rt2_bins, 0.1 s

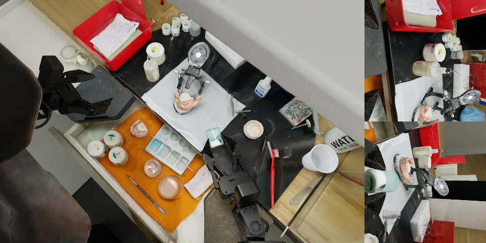R 361 -119 51, 50 84 -21, 86 -51 0, 39. L 260 227 58, 79 -12 -60, -13 -99 2, 95. Camera 151 -185 761, 25 23 -94, 69 -73 0

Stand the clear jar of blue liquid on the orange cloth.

0 128 128 131 128 128 128 175 128 128 128 128 128 128 0
